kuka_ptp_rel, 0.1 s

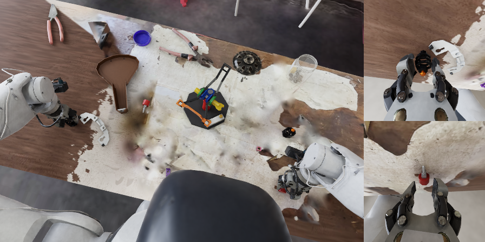R joints 68 -40 -83 -116 51 33 60, 262 -332 31, -27 4 -96, -15 -99 0, 42. L joints 109 26 -87 -91 -37 13 -60, 340 520 40, -2 0 -100, 32 -95 0, 40. Camera 159 27 868, 31 7 -95, 22 -98 0

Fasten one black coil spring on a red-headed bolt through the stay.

R: PTP_REL {A1 -0.29, A2 0.10, A3 -0.03, A4 -0.09, A5 -0.04, A6 0.03, A7 -0.46}
R: GRIP(43.1)
L: GRIP(0.0)
